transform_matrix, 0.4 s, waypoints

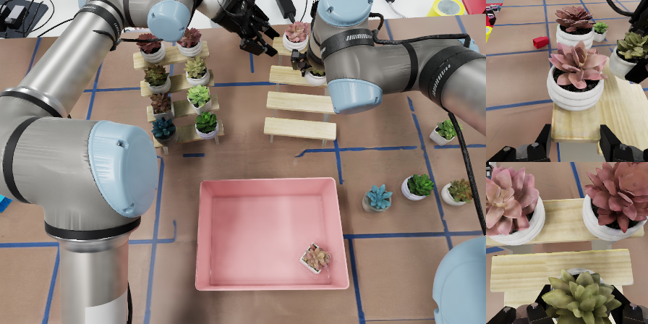R 676 -181 179, 34 -6 -94, -21 -98 -2, 60. L 778 -81 178, -12 -76 -64, -99 15 0, 51. Camera 165 -18 802, 41 3 -91, -1 -100 -4
right matrix: 0.914 -0.215 0.343 0.676 -0.206 -0.977 -0.061 -0.181 0.348 -0.015 -0.937 0.179; gripper: 0.060
left matrix: -0.099 -0.988 -0.118 0.778 -0.633 0.154 -0.759 -0.081 0.768 0.000 -0.641 0.178; gripper: 0.051

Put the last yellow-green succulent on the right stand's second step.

right matrix: 0.928 -0.020 0.373 0.694 -0.020 -1.000 -0.005 -0.123 0.373 -0.003 -0.928 0.180; gripper: 0.021
left gripper: 0.011
